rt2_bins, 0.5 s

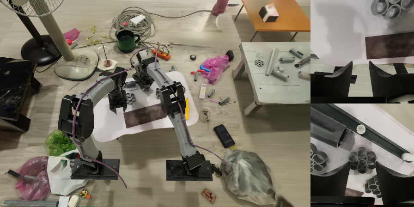R 481 6 24, 24 23 -94, 67 -75 -1, 59. L 280 137 75, 3 2 -100, 19 -98 -1, 38. Camera -141 -40 915, 49 -1 -87, 1 -100 2

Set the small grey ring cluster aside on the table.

0 127 128 125 128 128 128 113 128 125 121 129 131 130 150
